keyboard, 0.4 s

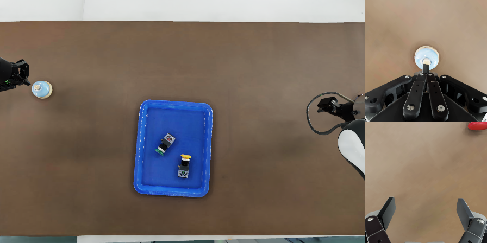R 497 762 99, 4 100 3, 82 -2 -58, 87. L -514 771 219, 0 100 -1, 72 1 69, 1. Camera 866, 1 99 11, 100 -1 0

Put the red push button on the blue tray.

R> d53 f2 w19 e3 x1 L> x1
